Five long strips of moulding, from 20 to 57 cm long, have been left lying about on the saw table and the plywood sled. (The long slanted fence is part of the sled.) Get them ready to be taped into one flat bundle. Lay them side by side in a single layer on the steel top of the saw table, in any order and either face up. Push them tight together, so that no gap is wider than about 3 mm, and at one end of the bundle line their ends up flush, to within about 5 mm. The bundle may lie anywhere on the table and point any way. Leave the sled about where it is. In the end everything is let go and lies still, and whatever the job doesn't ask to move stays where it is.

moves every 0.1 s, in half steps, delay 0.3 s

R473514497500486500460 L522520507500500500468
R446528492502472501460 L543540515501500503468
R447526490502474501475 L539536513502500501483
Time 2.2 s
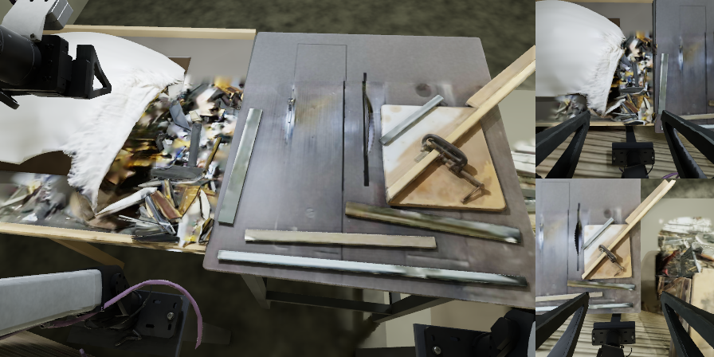C561 R598584313508589546599498486090 L421583336506589546599498489090

R443518490503470502495 L541530518506496501500
R442514495506468501500 L541526525511492502500
R435522495505464503500 L550534526511494502500
R430526492504462505500 L553540528511494502500
R429524493505462503500 L553538533511492502500
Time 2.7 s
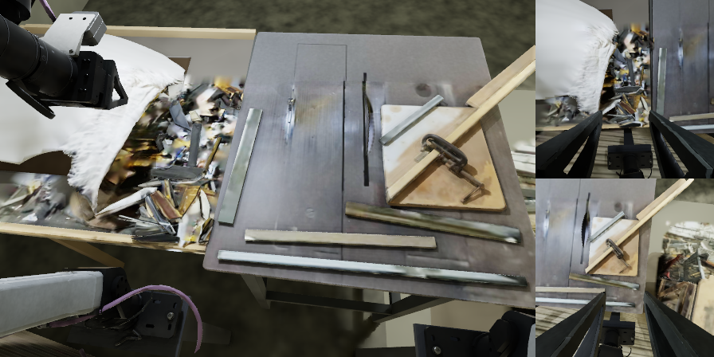C561 R590590312502589546600497500047 L430593338507590543599499486058

R430522494507464504500 L550536533511490502500
R430524492506464506500 L552540537511490502500
R432524493506464506500 L553548540511490502500
R432524493504464505500 L552548537509492501500
R430524492504462505500 L554546538509492501500
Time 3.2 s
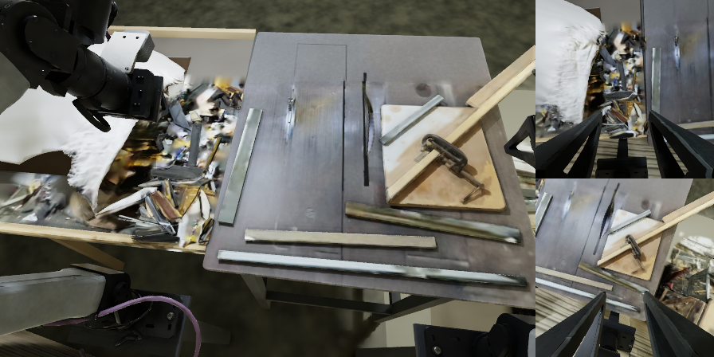C561 R578596310491589545597498522047 L442603341506589545599501485058

R430524492504462505500 L556544539512492500500
R433522491506464506500 L557542538512492500500
R431524490506464506500 L558546536509492501500
R431524490505464508500 L559546537509492501500
R433522491503464507500 L556546535509492501500
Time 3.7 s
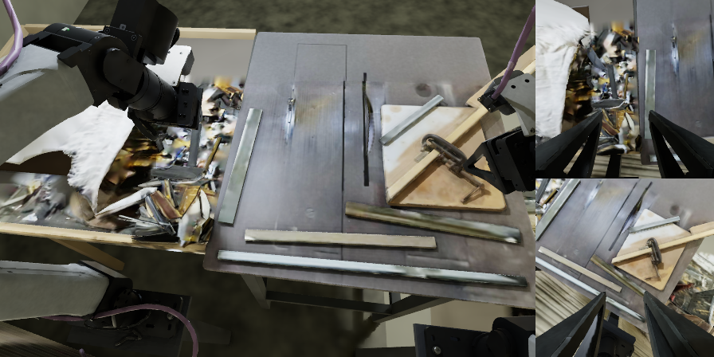C561 R565602308481589542590499544047 L454614346505588546599503484058

R433522491503464507500 L555552532509494501500
R430524492503462507500 L553554533509496501500
R431528490503464507500 L553556533507496500500
R431530490501464506500 L546566529506498499500
R431528490500464507500 L536572525504498498500
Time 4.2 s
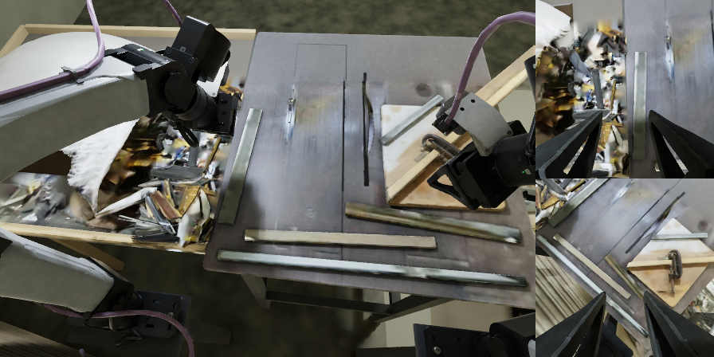C561 R553607306471588538578499562047 L466625351504588548599504484058

R431528490500464507500 L531576522502500497500
R425532488500458507500 L523576517502502497500
R417536486502454508500 L518574513500504496500
R432528488500464507500 L514552508501504494500
R429528489502462508500 L514526508503502495500
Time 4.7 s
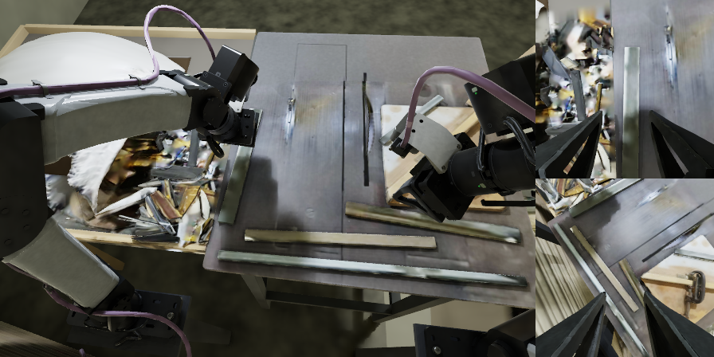C561 R540615304461588529561500579047 L472642354504588547599504484058

R425528488502458508500 L511506509
R436524489500464507500 L507500507
R431528485500462507500 L503504502
R426528482499458509500 L501506498
R437524484499464509500 L501506498
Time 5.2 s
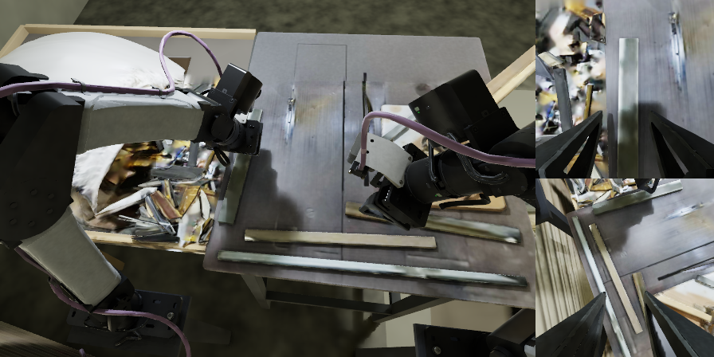C561 R528620303455587520543501590047 L474646355507587548599502483058

R435532483499464506500 L499506497
R430532487500462507500 L499506497
R434530485500464507500 L499506497
R441540489500470507500 L499506497
R449538494503476507500 L499506497
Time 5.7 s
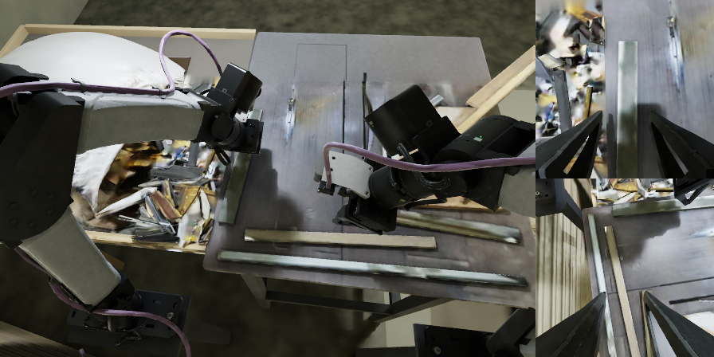C561 R518627301451587511524501597047 L474646355507587549599501483058

R453546492501478506500 L499506497
R462548488501482503500 L499506497
R475534487499486502500 L499506497
R483528489499490502500 L499506497
R489526491499494502500 L501504498
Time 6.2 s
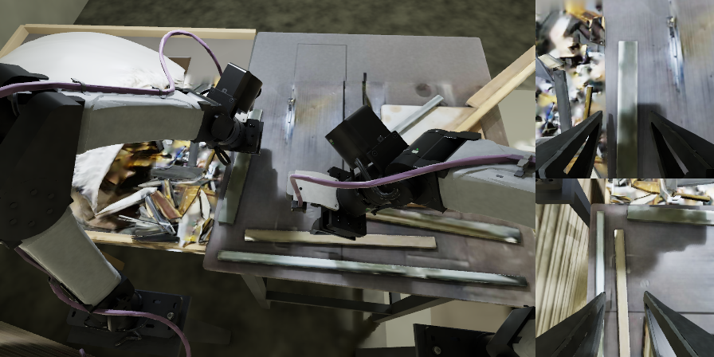C561 R509637301451587505510500599047 L474646355507587549599502483058

R495532490
R499532487
R497530489
R496526491
R497526489497498498500
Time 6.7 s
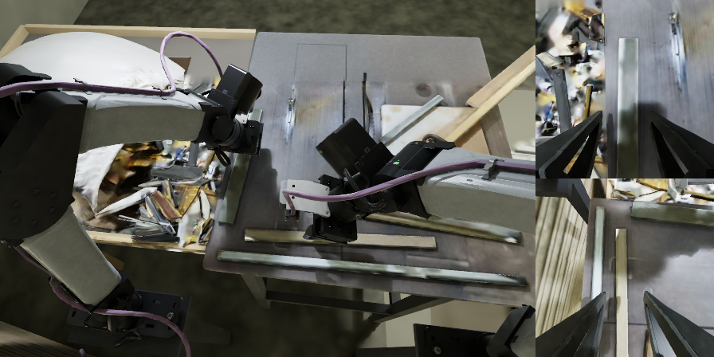C561 R508642301450587504508499600047 L474647355507587548599502483058

R499526487
R500522488
R502518489
R502512489
R502512489
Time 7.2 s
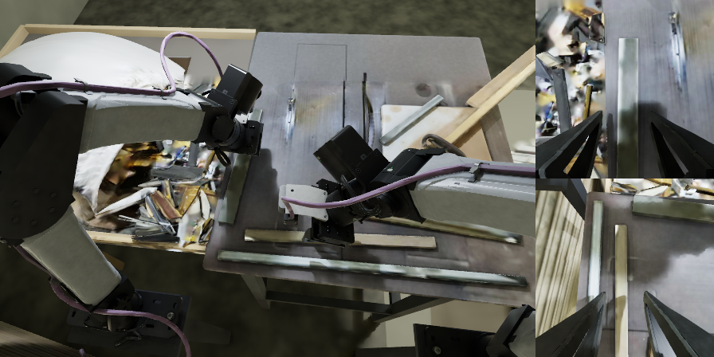C561 R507645301450586505507499600047 L474647355507587548599502483058

R503512488
R503512488
R503512488
R503512488
R503512488495498497500
R504512486495498497500
R505510489
R505508489
R504508490
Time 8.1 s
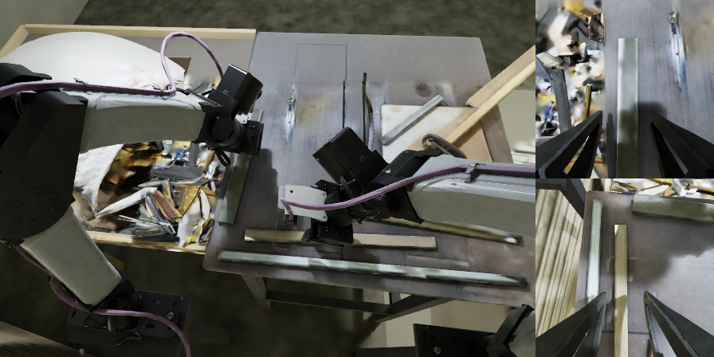C561 R507645301450586505507499600047 L474647355507587548598502483058

R504508490
R504508490
R504508490
R504508490
R504508490
R504506490
R501502494
R500500496
R500500496
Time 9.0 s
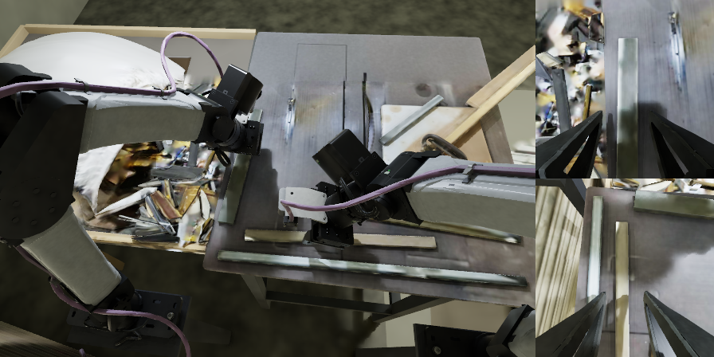C561 R507646300451587504507500600047 L474647355507587548598502483058

R500500496
R500500496
R500500496
R500500496
hold
R499514497
R499526497
R498530499
R494526501502500501500
R490516508505500503500
R489512510507502504500
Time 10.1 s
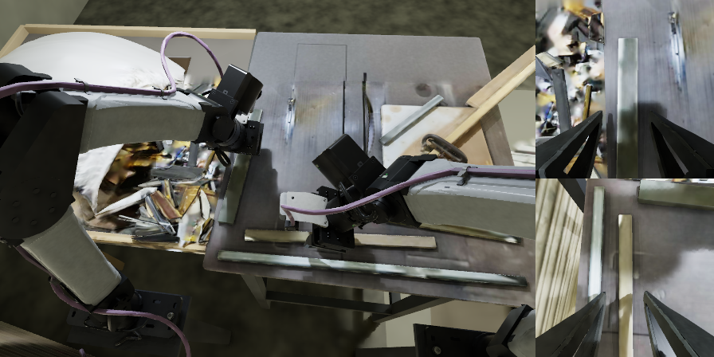C561 R509650299453588501507502600047 L474647355507587548598502483058

R491512511505502503500
R493514512506502501500
R494514513504504500500
R495512511504504500500
R495506511504504500500
